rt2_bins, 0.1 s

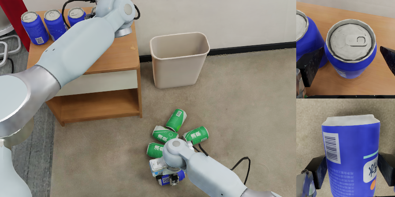R 360 -143 25, -1 0 -100, 100 9 -1, 65. L 834 38 531, 73 16 -67, 22 -98 0, 81. Camera 86 1 1193, 50 -9 -86, -17 -98 0

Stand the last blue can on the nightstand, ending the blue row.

0 128 128 136 128 128 127 196 124 128 133 128 128 128 49
